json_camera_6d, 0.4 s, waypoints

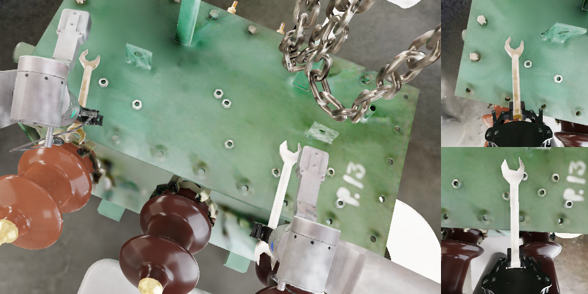R 91 153 834, -6 7 100, 95 32 4, 16. L -256 -52 845, -11 5 99, 99 13 11, 15. Camera 849, 14 -31 -94
{"right": {"position": [0.091, 0.153, 0.834], "rotation": [0.313, -0.945, 0.090, 0.948, 0.317, 0.038], "gripper": 0.016}, "left": {"position": [-0.256, -0.052, 0.845], "rotation": [0.124, -0.990, 0.069, 0.986, 0.131, 0.105], "gripper": 0.015}}

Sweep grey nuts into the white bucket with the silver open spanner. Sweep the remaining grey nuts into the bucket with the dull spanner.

{"right": {"position": [0.082, 0.152, 0.831], "rotation": [0.146, -0.986, 0.077, 0.984, 0.153, 0.093], "gripper": 0.000}, "left": {"position": [-0.256, -0.043, 0.849], "rotation": [0.108, -0.992, 0.067, 0.987, 0.115, 0.112], "gripper": 0.000}}
